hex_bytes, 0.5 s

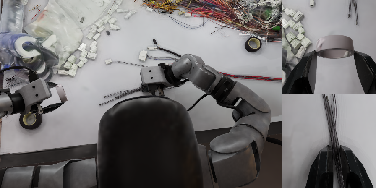R 10 732 192, -69 71 -15, -20 1 98, 12. L -232 653 152, 60 72 35, 39 13 -91, 49. Camera 742, 0 97 23, 100 0 0

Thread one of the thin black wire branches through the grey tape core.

800800800800800800DB780D8408538218AD771EC3
